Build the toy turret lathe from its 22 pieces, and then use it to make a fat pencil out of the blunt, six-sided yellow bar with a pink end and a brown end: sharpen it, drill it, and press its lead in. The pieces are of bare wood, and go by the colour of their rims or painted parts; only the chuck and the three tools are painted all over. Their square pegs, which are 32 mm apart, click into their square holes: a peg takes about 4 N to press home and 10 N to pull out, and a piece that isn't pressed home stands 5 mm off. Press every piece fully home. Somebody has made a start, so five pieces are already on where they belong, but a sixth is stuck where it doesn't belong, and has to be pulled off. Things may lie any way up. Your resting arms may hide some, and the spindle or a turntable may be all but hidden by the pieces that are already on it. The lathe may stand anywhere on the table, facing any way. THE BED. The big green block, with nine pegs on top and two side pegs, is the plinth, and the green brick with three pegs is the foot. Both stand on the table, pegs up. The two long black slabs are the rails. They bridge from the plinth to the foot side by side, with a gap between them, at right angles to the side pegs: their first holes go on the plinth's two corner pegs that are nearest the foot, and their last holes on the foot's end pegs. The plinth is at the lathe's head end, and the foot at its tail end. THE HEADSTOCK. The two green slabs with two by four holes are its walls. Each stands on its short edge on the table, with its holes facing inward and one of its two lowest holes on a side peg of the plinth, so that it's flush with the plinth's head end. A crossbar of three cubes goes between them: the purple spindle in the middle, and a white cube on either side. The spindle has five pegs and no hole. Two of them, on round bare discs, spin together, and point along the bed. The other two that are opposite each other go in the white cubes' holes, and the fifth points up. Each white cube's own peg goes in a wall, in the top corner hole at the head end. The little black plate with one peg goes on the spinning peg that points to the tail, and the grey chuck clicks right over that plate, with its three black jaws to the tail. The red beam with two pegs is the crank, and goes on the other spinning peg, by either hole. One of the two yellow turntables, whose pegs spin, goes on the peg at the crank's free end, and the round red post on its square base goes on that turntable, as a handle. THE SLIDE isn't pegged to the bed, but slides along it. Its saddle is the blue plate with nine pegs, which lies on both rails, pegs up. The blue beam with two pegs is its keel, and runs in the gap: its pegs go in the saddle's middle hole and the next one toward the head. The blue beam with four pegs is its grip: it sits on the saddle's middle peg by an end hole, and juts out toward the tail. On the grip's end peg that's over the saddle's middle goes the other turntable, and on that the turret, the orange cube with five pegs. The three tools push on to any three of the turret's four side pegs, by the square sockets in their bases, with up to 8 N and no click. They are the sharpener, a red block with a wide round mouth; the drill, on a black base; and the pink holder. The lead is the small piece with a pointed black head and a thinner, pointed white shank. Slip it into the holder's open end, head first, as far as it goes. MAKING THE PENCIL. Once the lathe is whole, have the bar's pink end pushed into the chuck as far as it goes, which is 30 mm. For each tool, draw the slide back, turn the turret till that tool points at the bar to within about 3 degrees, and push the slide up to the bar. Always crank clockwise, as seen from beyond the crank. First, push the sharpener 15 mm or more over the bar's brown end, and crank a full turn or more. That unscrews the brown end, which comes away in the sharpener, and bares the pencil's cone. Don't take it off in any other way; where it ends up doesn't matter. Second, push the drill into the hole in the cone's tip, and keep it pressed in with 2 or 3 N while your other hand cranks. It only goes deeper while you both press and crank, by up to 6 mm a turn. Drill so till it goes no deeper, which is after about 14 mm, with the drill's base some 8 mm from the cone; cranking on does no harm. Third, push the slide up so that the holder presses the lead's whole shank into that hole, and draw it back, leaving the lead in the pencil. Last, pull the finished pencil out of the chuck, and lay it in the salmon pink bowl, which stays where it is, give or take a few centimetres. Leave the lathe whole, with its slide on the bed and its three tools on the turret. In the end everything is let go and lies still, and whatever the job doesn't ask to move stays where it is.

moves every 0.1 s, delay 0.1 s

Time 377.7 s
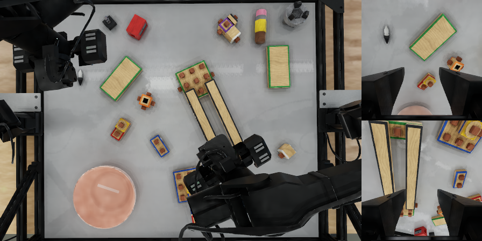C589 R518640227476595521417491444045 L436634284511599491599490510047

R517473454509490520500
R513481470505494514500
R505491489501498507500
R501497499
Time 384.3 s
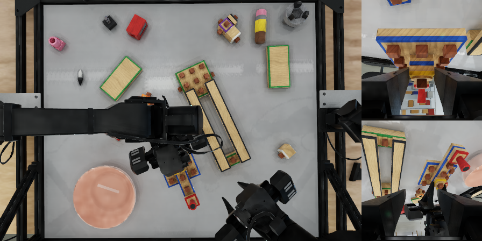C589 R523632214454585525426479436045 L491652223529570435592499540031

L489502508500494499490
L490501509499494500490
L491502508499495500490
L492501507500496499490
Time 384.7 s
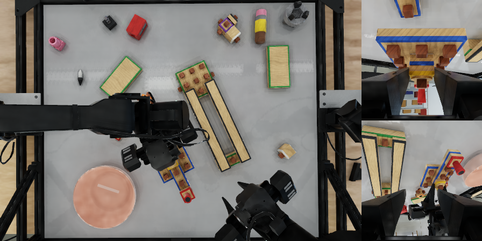C589 R523632214454585525426479436045 L487653226534570437588499547031

L494503505500497499490
L495505504
L496506503500498500490
L496504502
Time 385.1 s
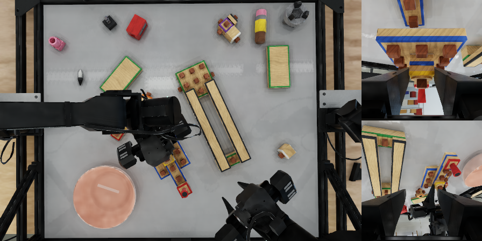C589 R523632214454585525426479436045 L484655228536570439587499550031

L497503502500498499490
L497503502
L497503502
L498503502499499500490
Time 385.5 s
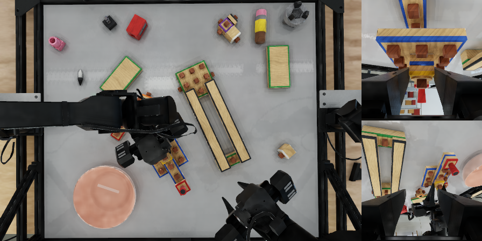C589 R523632214454585525426479436045 L483657229537570439586499551031

L498503502
L497503502500498500490
L497503502
L498502502
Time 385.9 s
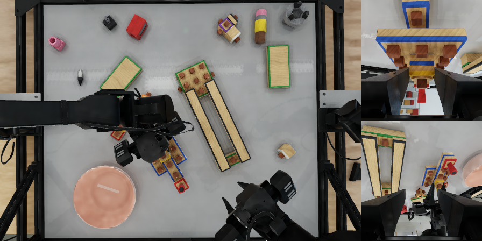C589 R523632214454585525426479436045 L482659229538570440585499553031

L498502502499499499490
L498502501
L497503501500499500490
L498502501
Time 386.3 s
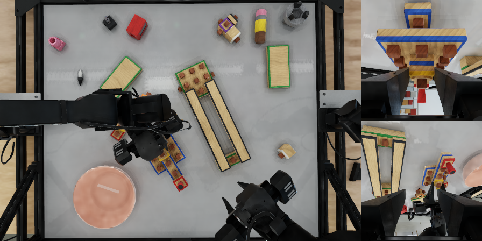C589 R523632214454585525426479436045 L481660230539570440584499554031

L498502501500499500490
hold
hold
L500498500
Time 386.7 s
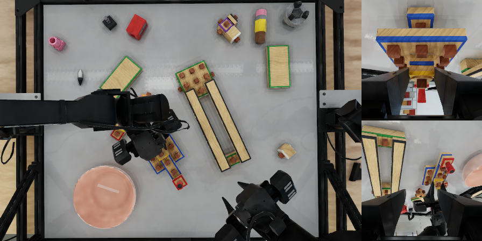C589 R523632214454585525426479436045 L480661230539570441584499555031

L500498500
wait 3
L500501500
L499501500499501500490
L499502500
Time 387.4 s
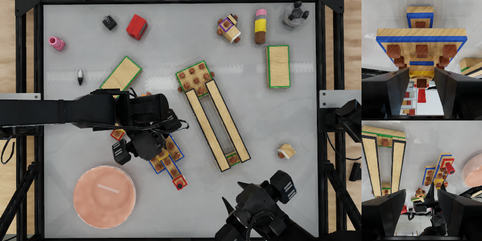C589 R523632214454585525426479436045 L480660230540570440584499555031

L499503500
L500504500
L500504500
L500503500
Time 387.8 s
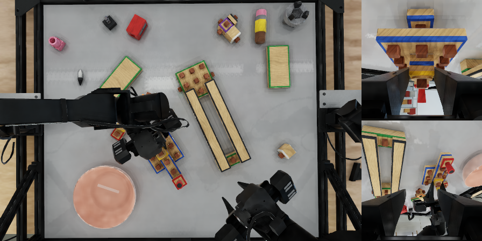C589 R523632214454585525426479436045 L480661231539570440584499554031

L499502499
hold
L500502500
hold
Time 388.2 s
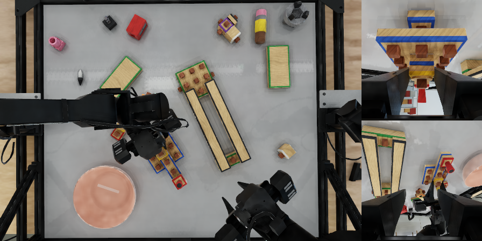C589 R523632214454585525426479436045 L480662230539570440584500554031

hold
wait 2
L499502500
L499503500
L500505500
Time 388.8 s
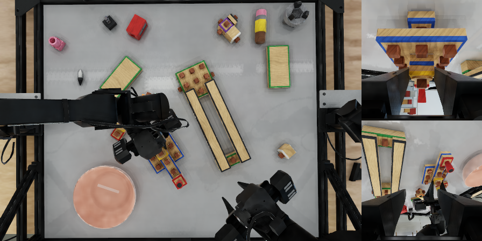C589 R523632214454585525426479436045 L480662230539569440584500554031

L500505500
L499505501
L498507500501499501490
L497508501
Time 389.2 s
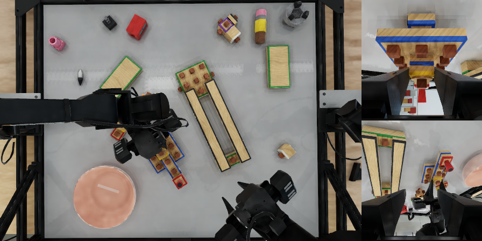C589 R523632214454585525426479436045 L480663230540569439584499554030

L497507502501499502490
L497506501
L497507501
L497508502501500502490
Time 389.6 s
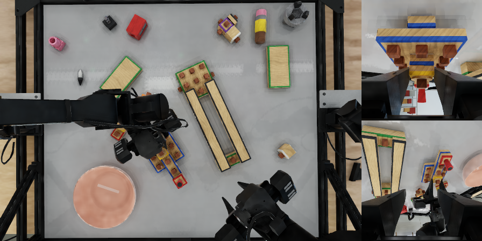C589 R523632214454585525426479436045 L480664230540569440584499555031

L497507502
L497506501
L497505501
L497506501
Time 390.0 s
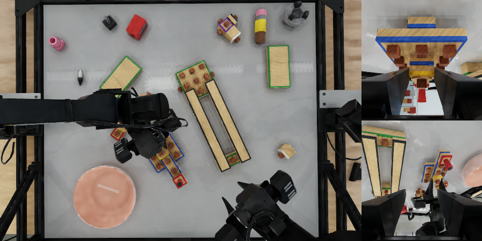C589 R522632214454585525426480436045 L480664230540569439584499554030

L497506501
L497505501
L497505501
L497506501
R495504499502501499500 L498504500
R490506497504502499500 L499503500500500501490
R488508497505502499500 L500501500
R488508497505503499500 L500500500500500500490
R488508497505503498500 L501499499500500499490
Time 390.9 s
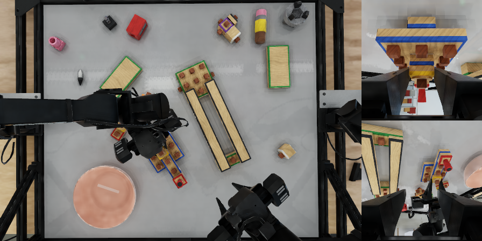C589 R519635213456584531425485436045 L480664230540569439584499554031

R488508497505503499500 L501499500500500499490
R488508497505502499500 L501497499499500498490
R492505498503501499500
R494506499503501499500
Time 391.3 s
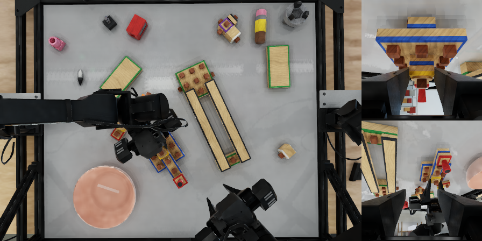C589 R514638212459583538423490437045 L481664230541568439584498554031

R492509499504502499500
R490511499505502499500
R490510498505502500500
R490511498505502499500
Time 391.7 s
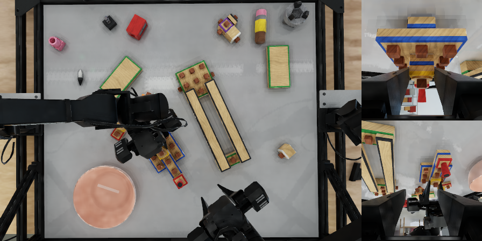C589 R511642211460581543421494438045 L481664230541568439584498554031

R490511498505502499500
R490511498505502499500
R493508499504501499500
R493509499503501500500
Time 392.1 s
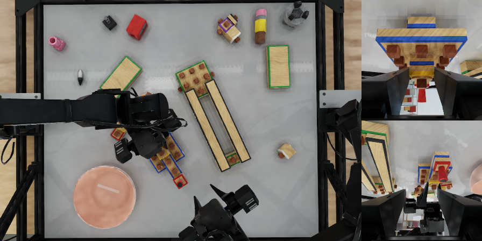C589 R508646210462578549420499440045 L481664230541568439584498554031

R493511499503501500500
R492513499504502500500
R492511499504502499500
R493511499504501499500
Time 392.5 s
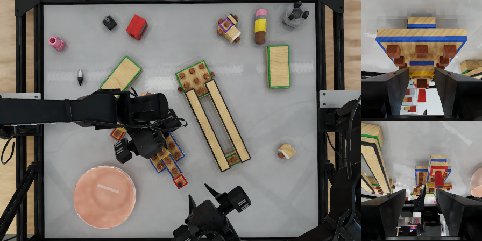C589 R504651210463576554419502442045 L481664230541568439584498554031

R494510499504501500500
R495509500503501500500
R496508499503501500500
R496507499
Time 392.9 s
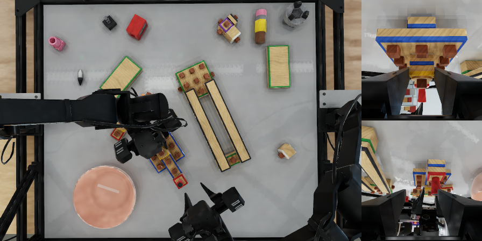C589 R502654209464573557418504442045 L481664230541568439584498554031

R496506499502500499500
R496504499501500500500
R496503498501500501500
R496503498500500502500
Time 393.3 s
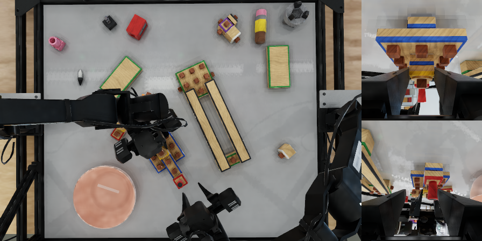C589 R501656209464572559418505443045 L481664230541568439584498554031

R496503498
R496503499500501501500
R496502499
R497503498500500502500
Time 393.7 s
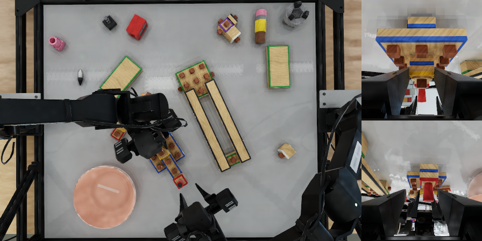C589 R499657208463572559418504443045 L481664230541568439584498554031

R496503498
R496503498
R496501498500501502500
R497503499
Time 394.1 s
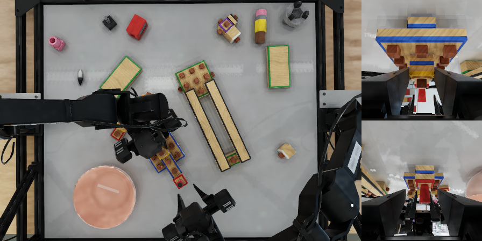C589 R498658208461571558418502443045 L481664230541568439584498554031

R496503499
R496503498499500501500
R498502499
hold
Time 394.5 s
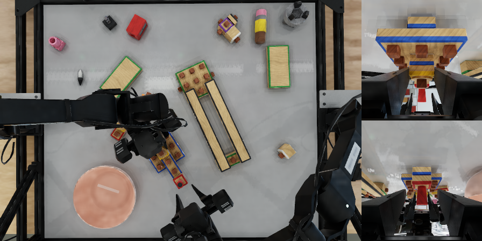C589 R497659207460571558417500444045 L481664230541568439584498554031

hold
hold
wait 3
R499502502
R498505504
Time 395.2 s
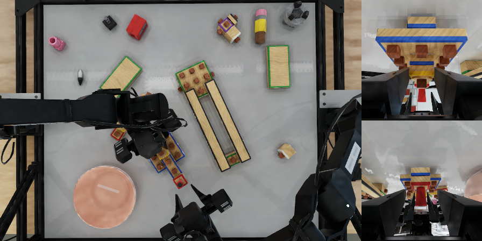C589 R497659207460571558417500444045 L481664230541568439584498554031

R498506505
R497506505
R497505504
R497505504
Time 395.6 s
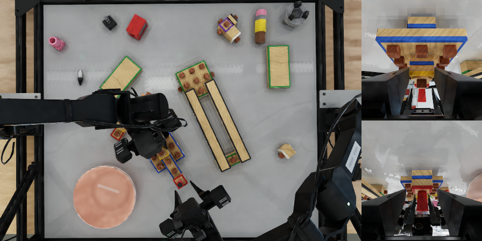C589 R496662209461571558417500444045 L481664230541568439584498554031

R498504503
R498504504
R498503503
R498503503
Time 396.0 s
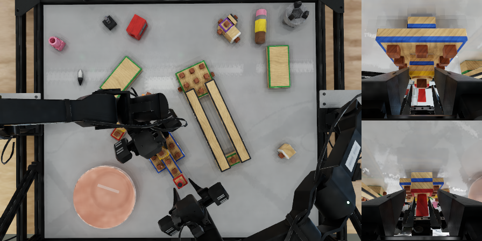C589 R495663210461571558417500444045 L481664230541568439584498554031

R498503502
R498503502
R498504503
R499504503
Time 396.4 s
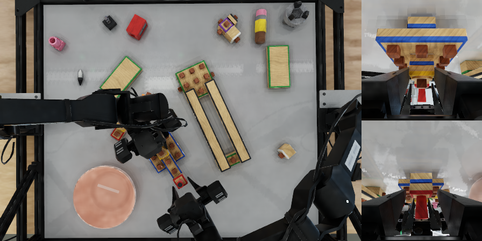C589 R494664211461571558417500444045 L481664230541568439584498554031

R499504503
R498503503
R498503503
R498504503
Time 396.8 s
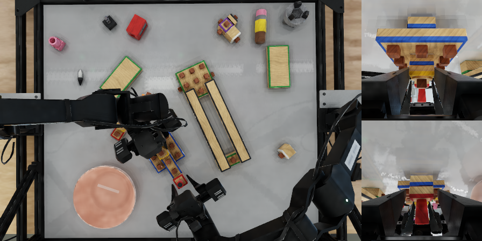C589 R494666212461571558417500444045 L481664230541568439584498554031

R499502502
hold
R500500500501500501460
R500500500501500501460
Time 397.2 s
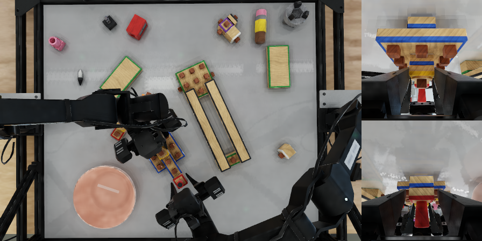C589 R493666213460571558417500444033 L481664230541568439584498554031

R500500500500500500467
R500500500500500500469
R500500500500500500469
R501500500500500500469
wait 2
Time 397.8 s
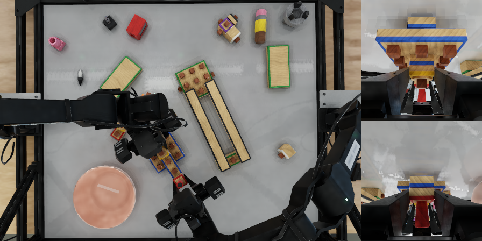C589 R493666213460571558417500444031 L481664230541568439584498554031

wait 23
L500501501500500501515
L500500500500501500515
L500500500500500500513
hold
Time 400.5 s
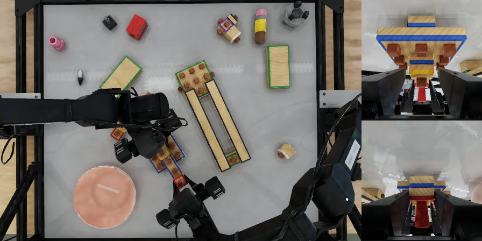C589 R493666213460571558417500444031 L481663230541568439584498554044

hold
hold
hold
L500490500
L500479500
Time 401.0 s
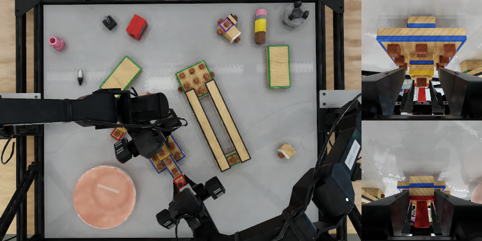C589 R493666213460571558417500444031 L480663230541568439584498554044

L504473496503500502500
L507474493506500504500
L507485491507500505500
L506497492506500505500
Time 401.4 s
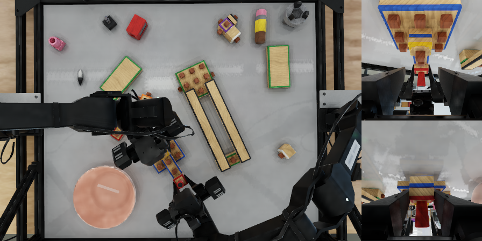C589 R493666213460571558417500444031 L483653228538573443584498554044

L505503492506500504500
L505502493505500504500
L504501494505500503500
L503501496504500502500
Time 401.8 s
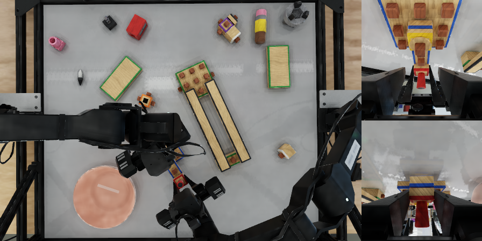C589 R493666213460571558417500444031 L485654225533579449584500554044

L503502496503500502500
L503503496
L503503496502499501500
L502503497
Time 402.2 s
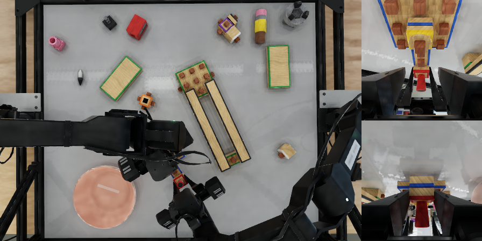C589 R493666213460571558417500444031 L486656224531582452584500554044

L502502496502500501500
L502502497
L502503497502500501500
L502503497
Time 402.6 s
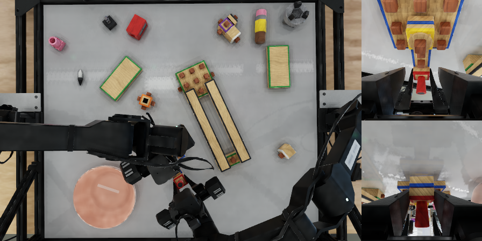C589 R493666213460571558417500444031 L486657222530583454584499554044

L503502497502500501500
L502503496
L502503496502500501500
L502503496
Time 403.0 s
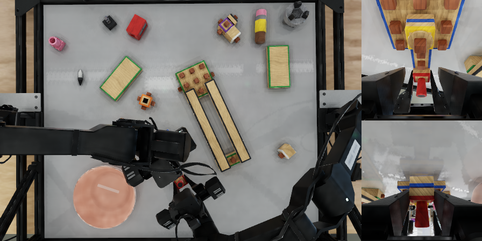C589 R493666213460571558417500444031 L487658221529585456584499554044

L502502498502500501500
hold
hold
hold
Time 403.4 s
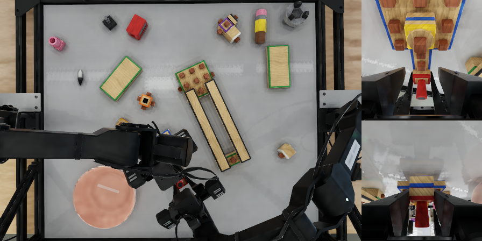C589 R493666213460571558417500444031 L487658220528586457584499554044

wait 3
L501503497
L502507495
L502505497
L502505498
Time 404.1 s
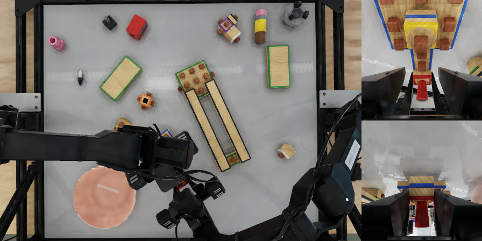C589 R493666213460571558417500444031 L488660219528586457584499554044

L502507498
L502508497
L502506497
L501505497
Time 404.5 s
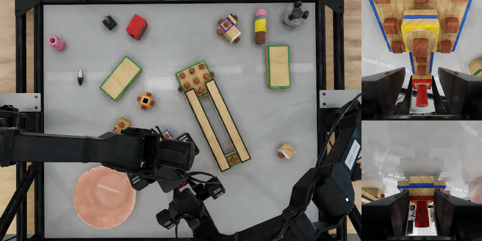C589 R493666213460571558417500444031 L489663218528586457584499554044

L501505498
L501504498
L501505498
L501505499
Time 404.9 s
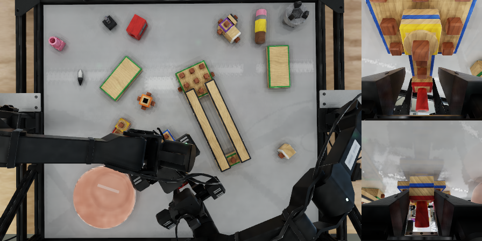C589 R493666213460571558417500444031 L490664217528586457584499554044

L501505499
L501504498
L501505498
L501505498
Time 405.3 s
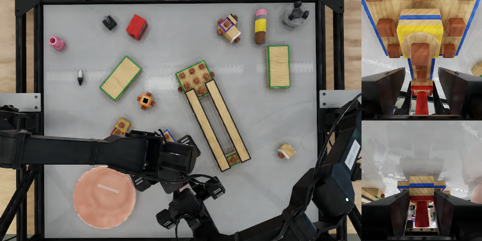C589 R493666213460571558417500444031 L490666216528586457584499554044

L501504498
L501504498
L501504499
L502503499
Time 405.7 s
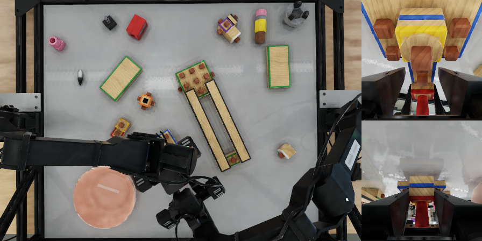C589 R493666213460571558417500444031 L490668215528586457584499554044

hold
hold
L500500501500500500460
L500500501500500500460
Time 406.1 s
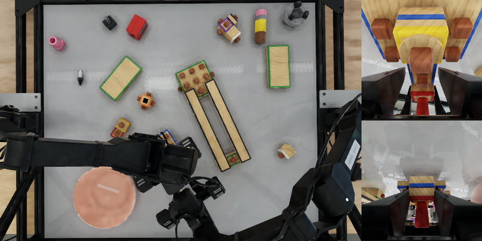C589 R493666213460571558417500444031 L491668215528586457584499554032

L500500500500500499469
L500500500500500500470
L499501500500500500470
hold
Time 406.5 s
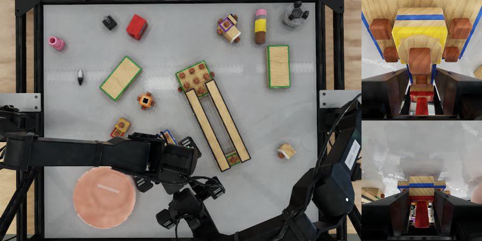C589 R493666213460571558417500444031 L491668215529586457584499554031

hold
hold
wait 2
R500497501498500501490
R500496501497500501490
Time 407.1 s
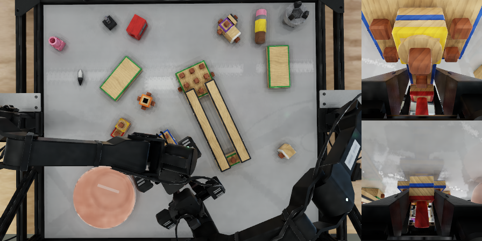C589 R493666213460571558418500443031 L491668215529586457584499554031

R500494500498500499490
R499493500500500496490
R498492498502500497490
R499490499504500499490
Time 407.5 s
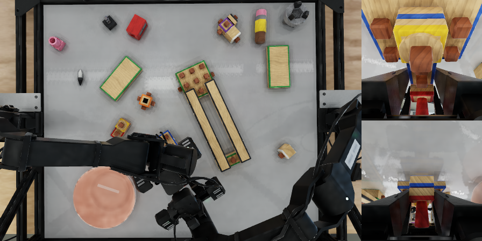C589 R493665213463574557417502444031 L491667215529585456584498554031

R499490500505500502490
R499488500504500505490
R499488500501500506490 L500502501
R499488501498500506490 L499503501
